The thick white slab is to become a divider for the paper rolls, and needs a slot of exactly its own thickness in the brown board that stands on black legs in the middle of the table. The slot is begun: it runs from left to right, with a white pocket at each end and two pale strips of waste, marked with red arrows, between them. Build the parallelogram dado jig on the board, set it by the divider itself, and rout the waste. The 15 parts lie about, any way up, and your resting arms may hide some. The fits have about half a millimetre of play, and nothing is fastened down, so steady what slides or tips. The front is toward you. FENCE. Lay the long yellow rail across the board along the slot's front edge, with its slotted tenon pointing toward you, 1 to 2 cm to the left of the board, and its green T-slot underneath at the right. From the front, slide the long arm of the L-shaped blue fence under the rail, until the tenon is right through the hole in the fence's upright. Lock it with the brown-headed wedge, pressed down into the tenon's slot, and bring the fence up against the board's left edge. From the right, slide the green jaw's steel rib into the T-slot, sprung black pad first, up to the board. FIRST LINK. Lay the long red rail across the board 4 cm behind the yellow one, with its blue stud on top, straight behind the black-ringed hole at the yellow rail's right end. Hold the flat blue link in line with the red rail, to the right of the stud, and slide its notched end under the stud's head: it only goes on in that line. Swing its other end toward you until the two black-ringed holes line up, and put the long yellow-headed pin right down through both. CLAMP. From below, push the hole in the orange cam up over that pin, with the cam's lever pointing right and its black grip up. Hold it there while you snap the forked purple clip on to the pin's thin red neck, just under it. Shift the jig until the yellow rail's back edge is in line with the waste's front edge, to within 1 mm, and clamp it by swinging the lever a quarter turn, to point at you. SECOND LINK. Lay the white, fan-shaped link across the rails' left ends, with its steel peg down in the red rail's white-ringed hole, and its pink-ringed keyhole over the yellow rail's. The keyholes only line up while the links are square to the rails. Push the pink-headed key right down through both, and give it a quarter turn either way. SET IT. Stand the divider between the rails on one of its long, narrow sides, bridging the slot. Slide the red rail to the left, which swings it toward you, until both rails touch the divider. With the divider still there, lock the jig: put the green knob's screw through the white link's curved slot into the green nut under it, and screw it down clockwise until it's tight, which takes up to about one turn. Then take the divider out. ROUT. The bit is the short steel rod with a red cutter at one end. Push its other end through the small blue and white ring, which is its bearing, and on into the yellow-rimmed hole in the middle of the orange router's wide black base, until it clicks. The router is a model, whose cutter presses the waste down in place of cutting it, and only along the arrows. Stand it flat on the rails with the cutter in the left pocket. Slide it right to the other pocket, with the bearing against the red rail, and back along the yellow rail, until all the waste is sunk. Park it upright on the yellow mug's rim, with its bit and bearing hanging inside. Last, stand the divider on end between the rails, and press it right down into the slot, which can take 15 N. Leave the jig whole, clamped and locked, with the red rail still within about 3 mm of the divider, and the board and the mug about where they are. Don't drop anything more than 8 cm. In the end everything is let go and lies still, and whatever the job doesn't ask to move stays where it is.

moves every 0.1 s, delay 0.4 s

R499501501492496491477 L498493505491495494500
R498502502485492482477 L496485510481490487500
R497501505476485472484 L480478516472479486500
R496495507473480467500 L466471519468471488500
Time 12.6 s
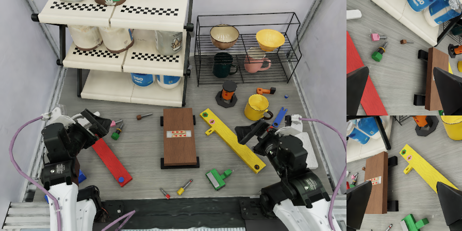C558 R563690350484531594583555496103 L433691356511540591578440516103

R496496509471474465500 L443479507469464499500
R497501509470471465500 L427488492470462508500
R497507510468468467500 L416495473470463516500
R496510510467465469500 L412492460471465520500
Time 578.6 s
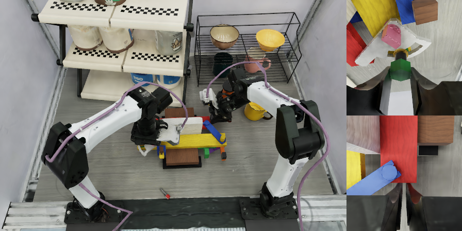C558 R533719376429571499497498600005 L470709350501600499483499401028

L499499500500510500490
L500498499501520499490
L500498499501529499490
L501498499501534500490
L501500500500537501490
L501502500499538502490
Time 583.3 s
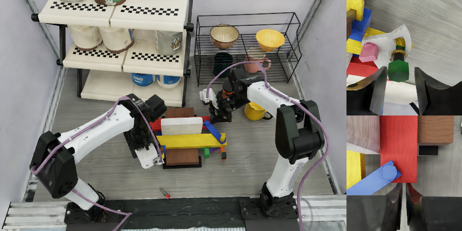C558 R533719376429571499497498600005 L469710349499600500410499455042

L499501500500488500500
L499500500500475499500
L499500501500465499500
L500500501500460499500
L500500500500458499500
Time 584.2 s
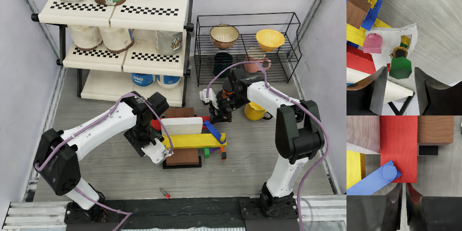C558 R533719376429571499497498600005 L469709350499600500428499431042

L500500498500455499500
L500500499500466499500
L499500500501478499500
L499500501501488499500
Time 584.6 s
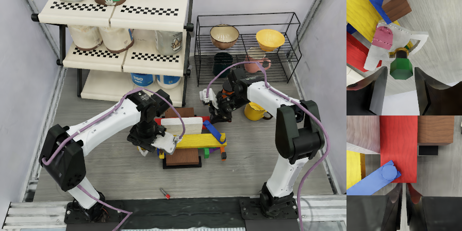C558 R533719376429571499497498600005 L469709350499600500461499408042

L499500501501494499500
L499500502501496499500
L499500503
L500500503
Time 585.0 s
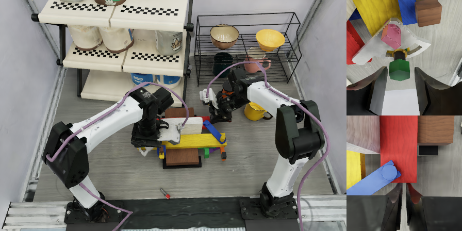C558 R533719376429571499497498600005 L469709349499600499490499401042

L500500502
hold
hold
L502500502
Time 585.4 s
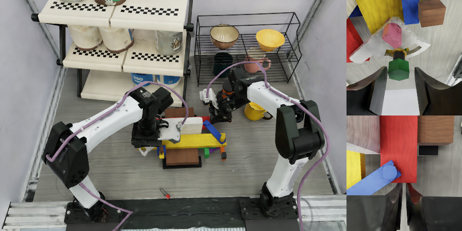C558 R533719376429571499497498600005 L469709349499600499494499400042

L503500503
L503500503
L503499503
L503499503
L503500503
L503500503
L503500502
L502500502
L502500501
hold
L501500501500501500460
L501500500500501500460
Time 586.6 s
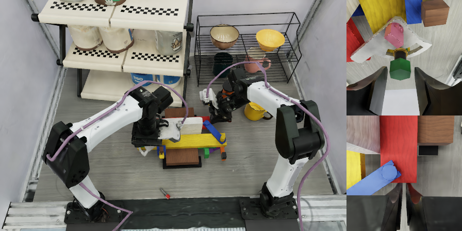C558 R533719376429571499497498600005 L469709350499600500495500400042

L501500500500501500471
L501500500500501500473
L500500500500501500473
L500500500500501500473
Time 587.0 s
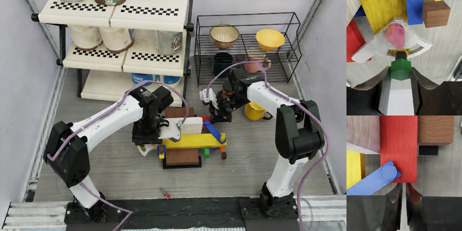C558 R533719376429571499497498600005 L469709350499600500495500400028

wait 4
L500499500500508499490
L501498500501515499490
L501499500501521499490
L500499500501525499490
L499500500502527500490
L499501500502529500490
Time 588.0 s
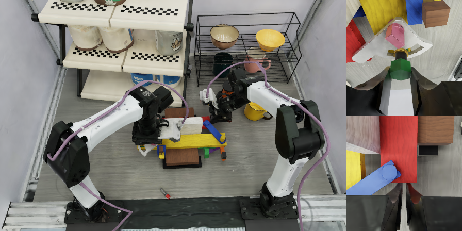C558 R533719376429571499497498600005 L469709350499600499493499400028

L499501500502522500490
L499501500502515500490
L499501500502510500490
L499501500502507500490
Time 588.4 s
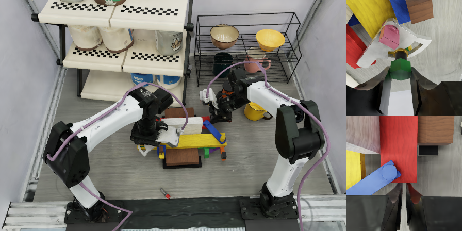C558 R533719376429571499497498600005 L469709350499600498474498404028

L499501500502506500490
L499501500502506500490
L499501500502504500490
hold
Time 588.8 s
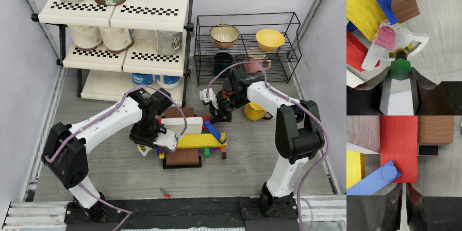C558 R533719376429571499497498600005 L470709350499600498463497407028

hold
hold
hold
hold
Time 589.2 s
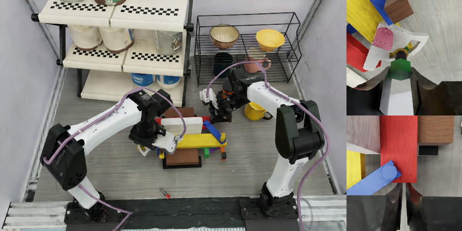C558 R533719376429571499497498600005 L469709350499600499458499409028

L500501500499504500490
L501501499498510500490
L501500499499516500490
L501499499500521500490
L500500499500525500490
L500502499499527501490
L500501500499522501490
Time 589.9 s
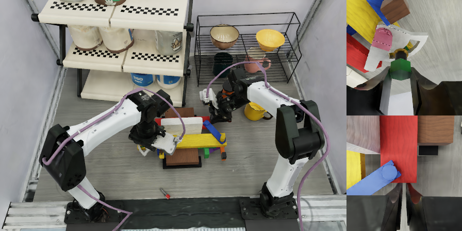C558 R533719376429571499497498600005 L469709350499600499454499411028

L501501499498517501490
L501501499498514501490
L501501499498512501490
L501501499498511501490
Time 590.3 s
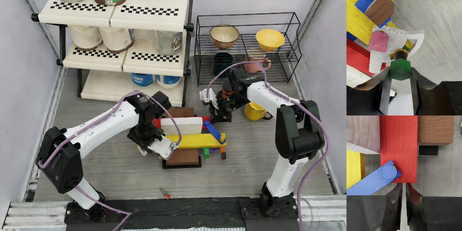C558 R533719376429571499497498600005 L469709350500600500441500419028

L501501499498511501490
L501501499498510501490
L501501499498509501490
L501501499499508501490
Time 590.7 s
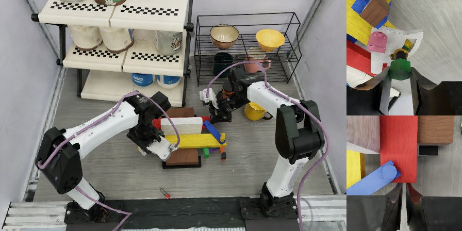C558 R533719376429571499497498600005 L469709350500600500438500421028

L501501499499506501490
L501501499499504500490
hold
hold
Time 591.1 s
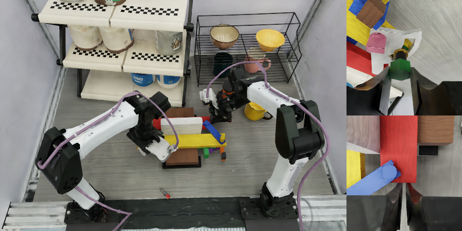C558 R533719376429571499497498600005 L469709350499600500434499425028

hold
hold
L500500500500499500515
L500500500500498500515
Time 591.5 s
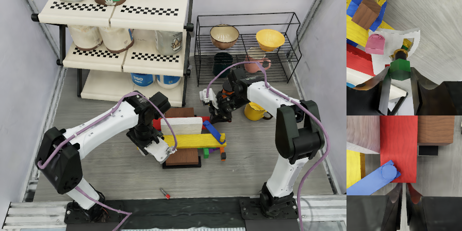C558 R533719376429571499497498600005 L469709350499600499431499428029

L500500500500498500514
L499500499500493500500
L498500498500491500500
L497499498500491500500
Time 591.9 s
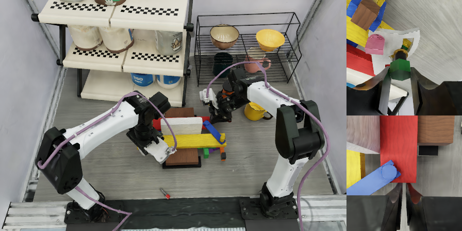C558 R533719376429571499497498600005 L469709350499600499428499430035

L497500498500491500500
L498500498500492500500
L498500499500494500500
L498500499500496500500
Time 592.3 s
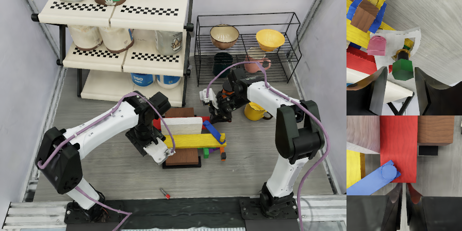C558 R533719376429571499497498600005 L470709350499600500426499433042

hold
hold
hold
hold
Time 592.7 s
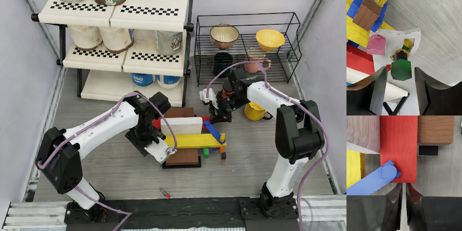C558 R533719376429571499497498600005 L470709350499600500430499429042

L500491500
L500482500
L500474500
L501466501
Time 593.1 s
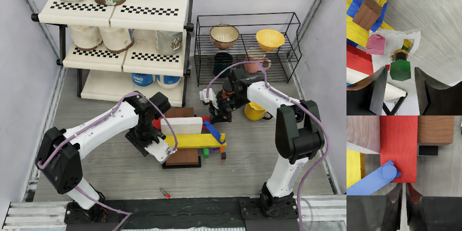C558 R533719376429571499497498600005 L469710350499600500431499427042

L499468500
L497472498
L496482496
L496488497
L497493497
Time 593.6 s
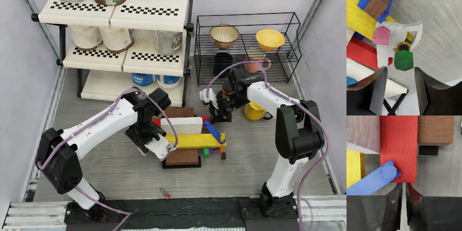C558 R533719376429571499497498600005 L470704351500600501431501427042

L499493499
L500493500
L500493500
L500494501
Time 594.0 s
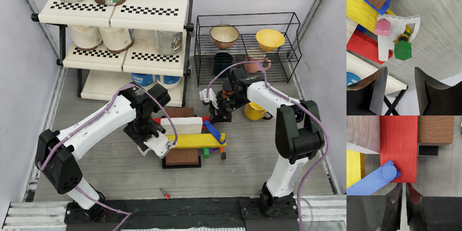C558 R533719376429571499497498600005 L470700350500600501431500427042

L500498500
hold
hold
hold
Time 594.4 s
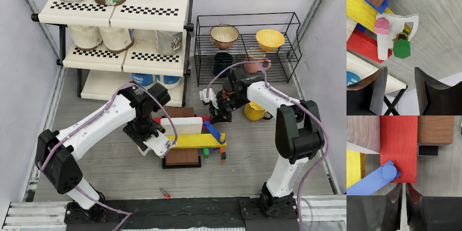C558 R533719376429571499497498600005 L470698350500600500431500427042

hold
hold
R507493500
R514485501501501501500
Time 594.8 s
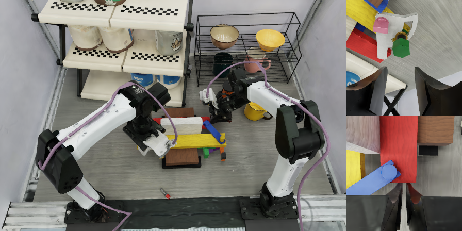C558 R533719376429571499497498600005 L469698350499600500431499427042

R517477501
R519470501500502500500
R520469500
R521474498499502497500
R520486495497502496500
R519494494497502495500
R517498495497502495500
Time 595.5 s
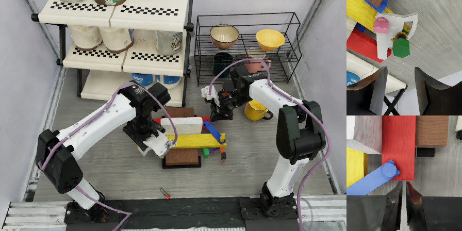C558 R534714377427568500496496600005 L469698350499600500431499427042

R516499496498502495500
R516499498498503495500
R516498499499503495500
R514498500499503496500
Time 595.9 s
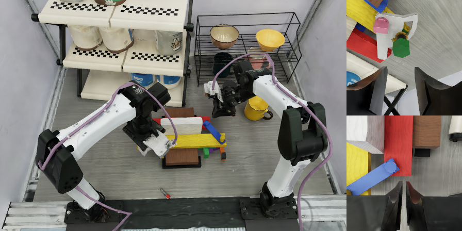C558 R535709377426567499495496600005 L469698350499600500431499427042

R511499500500502496500
R508500500501501496500
R505502500501500497500
R503502501
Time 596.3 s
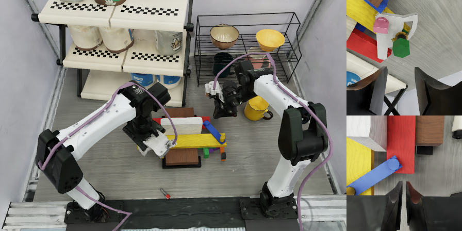C558 R536709376426568498496498600005 L469698350499600500431499427042

R501502501
R501502501
hold
hold
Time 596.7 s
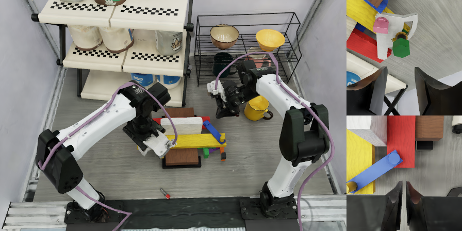C558 R538708376428569499497498600005 L469698350499600500431499427042

hold
L508493503499491493516
L517487507497482485516
L530477512494471474512
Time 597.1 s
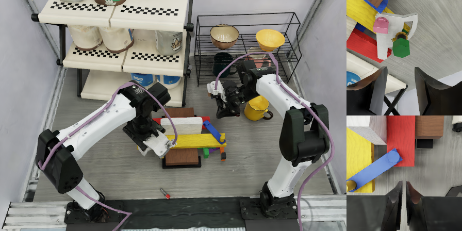C558 R539709376429570500497498600005 L469698350499600500431499427042

L538472514491462467500
L542477515487460463500
L545482514485462462500
L542490513485468465500
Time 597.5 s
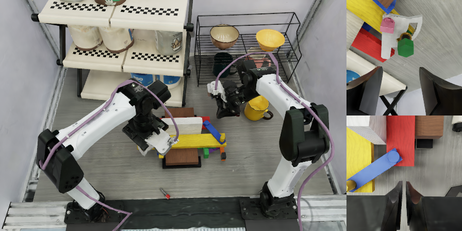C558 R539709376429570500497498600005 L472696351506600500436504423058

L539493514486473468500
L536498514487477470500
L533504513486480472500
L531509512487483474500
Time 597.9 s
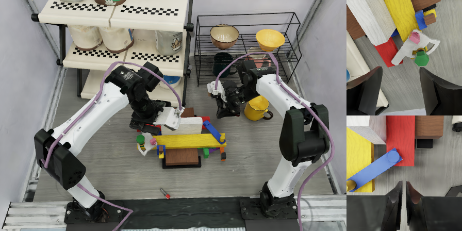C558 R539709376429570500497498600005 L481689356535594500469512406058

L532510513490486476500
L529512510494491481500
L526513508497494486500
L522512507500497490500
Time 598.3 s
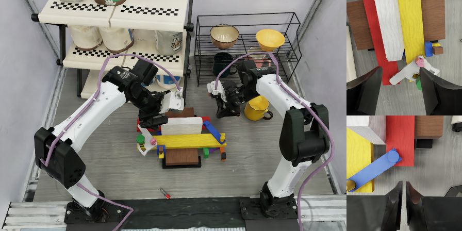C558 R539709376429570500497497600005 L489691360556583500493505400058

L520514505500498492500
L515510504500499493500
L513506502500500494500
L510502502499500495500
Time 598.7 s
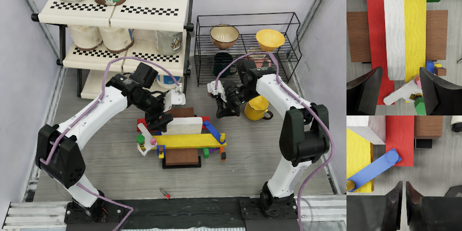C558 R539709376429570500497497600005 L494696362566575501503498400058

L508501501499500495500
L507501499499500496500
L507501499499500496500
L506501499499500497500
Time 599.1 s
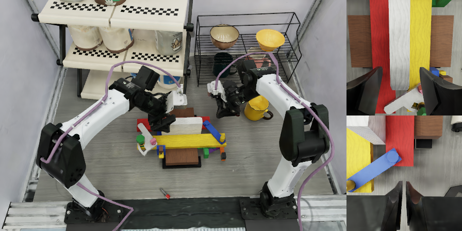C558 R539709376429570500497497600005 L497699363568573503505499400058

L504500499
L503500499
hold
hold
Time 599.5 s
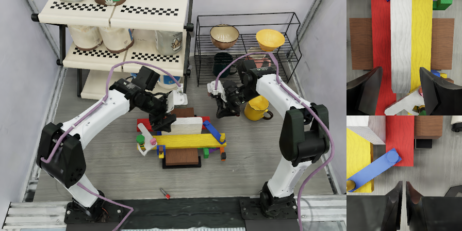C558 R539709376429570500497497600005 L498699363569572503505499400058

hold
hold
hold
L503507501
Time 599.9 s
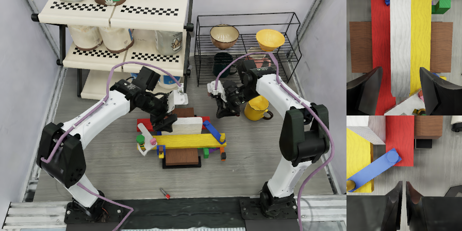C558 R539709376429570500497497600005 L499699363571571502505498400058

L507512501501500500500
L508514501
L510513503
L509509506
L509507507
L506507506
L506507505
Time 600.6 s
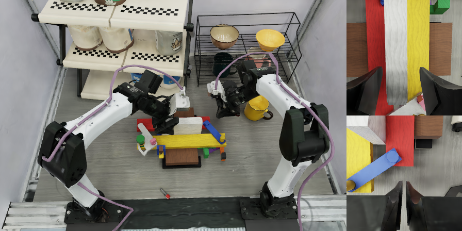C558 R539709376429570500497497600005 L501703362571571501504497400058

L505507506502498501500
L505508506502498501500
L504507506502498501500
L501506506502498501500
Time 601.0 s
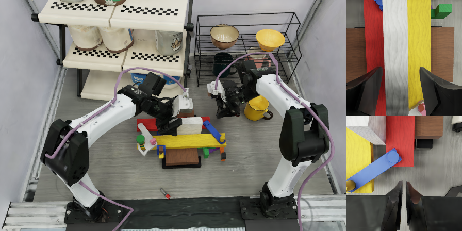C558 R539709376428570500497498600005 L504705362572570500503497400058

L500503506502498502500
L499502506502498502500
L498502506502498502500
L498501506502498502500
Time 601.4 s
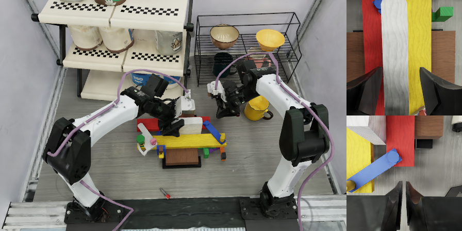C558 R539709376428570500497498600005 L505706362572569500503497400058

L498500505502498501500
L499500504
L500499503
L500499502
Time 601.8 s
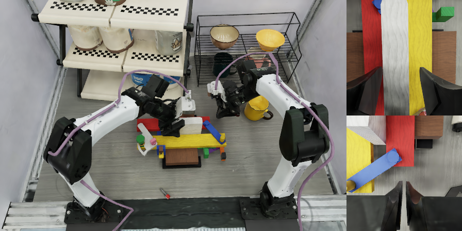C558 R539709376428570500497498600005 L506707362572569500503497400058

hold
hold
hold
L500499500500500500460
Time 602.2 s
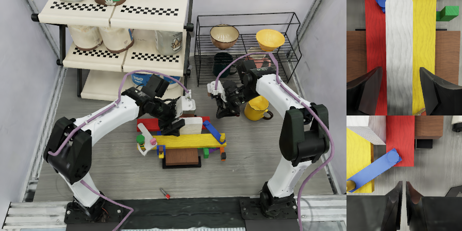C558 R539709376428570500497498600005 L505707364571570502505499400058

L500499500500500500460
L500499500500500500460
L500499500501500500473
L500499500501500500473
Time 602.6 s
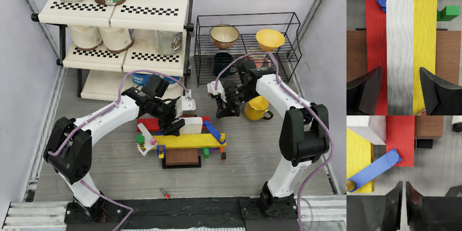C558 R539709376428570500497498600005 L505707364571570503505499400053

L500499500501500500473
hold
hold
hold
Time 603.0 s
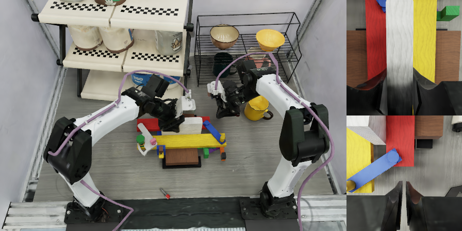C558 R539709376428570500497498600005 L505707364571570503505499400028

hold
L500497500
L500494500
L500492500
L500489500
L500485500
L500481500
L500475500
L499470500
L499463500
L500457500
L501458499500500496490
L501460499500500495490
